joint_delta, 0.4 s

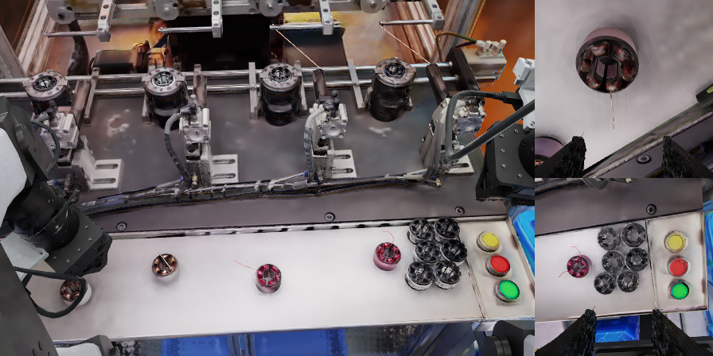R joints -3 57 60 -79 -4 8, 176 -217 181, 24 7 -97, -17 -98 -11, 36. L joints 21 71 40 -52 7 -117, 197 273 55, 15 -9 -99, 69 73 4, 49. Camera -117 56 622, 60 -3 -80, -6 -100 0

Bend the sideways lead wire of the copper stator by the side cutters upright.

R500500500500500500501 L506517467518499500499
